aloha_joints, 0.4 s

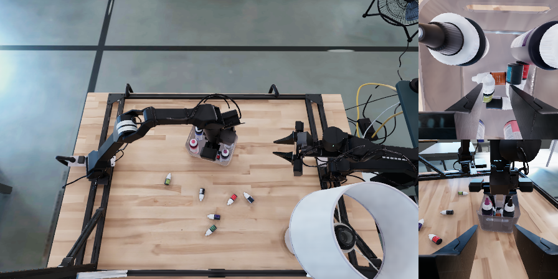R joints -9 26 20 -15 1 0, 45 -210 189, 17 93 -34, 98 -18 0, 37. L joints 15 130 109 -59 2 31, 114 0 59, 0 -16 -99, -96 28 -5, 27. Camera -293 31 1006, 41 0 -91, 0 -100 0
[0.258, 2.268, 1.895, -1.033, 0.039, 0.542, 0.34, -0.162, 0.455, 0.355, -0.255, 0.012, 0.003, 0.47]

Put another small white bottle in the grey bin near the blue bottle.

[0.026, 2.123, 1.799, -1.073, 0.017, 0.239, 0.33, -0.162, 0.455, 0.355, -0.255, 0.012, 0.003, 0.47]
